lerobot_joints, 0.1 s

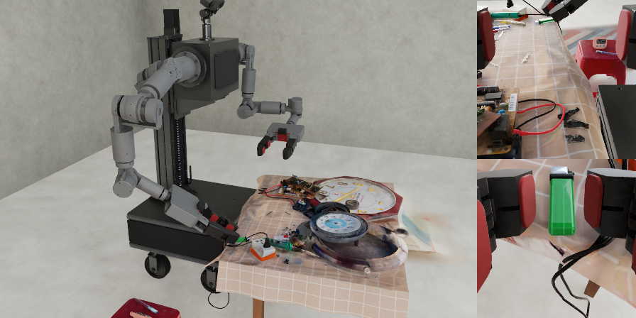R joints -66 17 -29 -81 75 -57 -8, 400 -476 31, 73 37 -57, 45 -89 0, 51. L joints -86 -89 83 -95 -81 96 90, 376 63 177, 0 -98 -18, -100 1 -5, 106. Torso joints 413. Base. Camera 955 -1812 861, -35 87 -34, 93 37 0
{"right_j1.pos": -65.6, "right_j2.pos": 16.6, "right_j3.pos": -29.1, "right_j4.pos": -80.9, "right_j5.pos": 75.0, "right_j6.pos": -57.4, "right_j7.pos": -8.5, "right_grip.pos": 48, "left_j1.pos": -86.0, "left_j2.pos": -88.9, "left_j3.pos": 83.4, "left_j4.pos": -94.7, "left_j5.pos": -81.3, "left_j6.pos": 96.1, "left_j7.pos": 90.3, "left_grip.pos": 100, "t1.pos": 412.9, "forward.pos": 0.0, "left.pos": 0.0, "turn_left.pos": 0.0}

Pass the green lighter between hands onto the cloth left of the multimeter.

{"right_j1.pos": -65.1, "right_j2.pos": 17.2, "right_j3.pos": -28.7, "right_j4.pos": -80.9, "right_j5.pos": 75.3, "right_j6.pos": -56.2, "right_j7.pos": -8.6, "right_grip.pos": 43, "left_j1.pos": -86.0, "left_j2.pos": -88.9, "left_j3.pos": 83.4, "left_j4.pos": -94.7, "left_j5.pos": -81.3, "left_j6.pos": 96.1, "left_j7.pos": 90.3, "left_grip.pos": 100, "t1.pos": 412.9, "forward.pos": 0.0, "left.pos": 0.0, "turn_left.pos": 0.0}
